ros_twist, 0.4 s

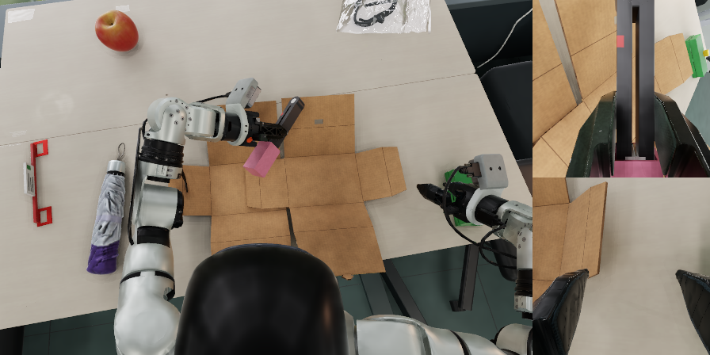R 251 -323 80, 58 32 -75, 14 -94 -30, 63. L 352 -20 108, 20 -79 -59, -37 -61 70, 22. Camera 76 3 671, 31 0 -95, 0 -100 0

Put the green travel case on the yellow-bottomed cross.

right_twist: {linear: {x: -0.021, y: -0.132, z: -0.028}, angular: {x: -0.42, y: -0.03, z: -0.16}}
right_gripper: {position: 0.064}
left_twist: {linear: {x: -0.012, y: 0.012, z: -0.006}, angular: {x: 0.23, y: -0.21, z: -0.37}}
left_gripper: {position: 0.000}
